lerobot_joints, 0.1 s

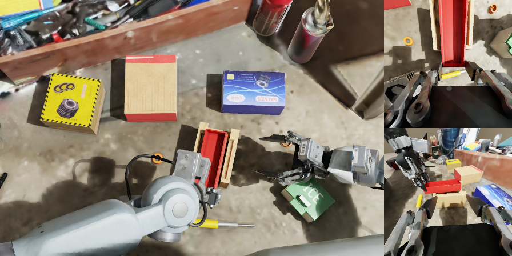R joints -69 41 -11 83 22 22 -35, 305 -108 137, 31 85 -42, 94 -35 0, 71. L joints 41 -51 50 -108 -93 28 -55, 248 23 94, 17 -24 -96, -34 -93 17, 50. Camera 110 67 1177, 26 -3 -97, -13 -99 0
{"right_j1.pos": -68.8, "right_j2.pos": 40.6, "right_j3.pos": -10.6, "right_j4.pos": 83.3, "right_j5.pos": 22.2, "right_j6.pos": 21.8, "right_j7.pos": -34.7, "right_grip.pos": 71, "left_j1.pos": 40.6, "left_j2.pos": -51.0, "left_j3.pos": 49.9, "left_j4.pos": -108.2, "left_j5.pos": -93.4, "left_j6.pos": 27.7, "left_j7.pos": -54.5, "left_grip.pos": 49}

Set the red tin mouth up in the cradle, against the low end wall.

{"right_j1.pos": -68.8, "right_j2.pos": 40.6, "right_j3.pos": -10.6, "right_j4.pos": 83.3, "right_j5.pos": 22.2, "right_j6.pos": 21.8, "right_j7.pos": -34.7, "right_grip.pos": 71, "left_j1.pos": 41.0, "left_j2.pos": -55.0, "left_j3.pos": 51.5, "left_j4.pos": -105.4, "left_j5.pos": -91.9, "left_j6.pos": 27.2, "left_j7.pos": -60.0, "left_grip.pos": 8}
